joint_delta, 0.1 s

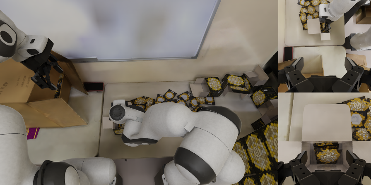R joints 15 -7 32 -154 -31 160 27, 326 97 154, 34 2 -94, 6 -100 0, 80. L joints 0 -30 19 -107 -7 73 61, 325 332 561, -1 -30 -96, -100 2 1, 85. Camera -102 11 1097, 55 -3 -84, -4 -100 1

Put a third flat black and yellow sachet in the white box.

R539450474496600466415501
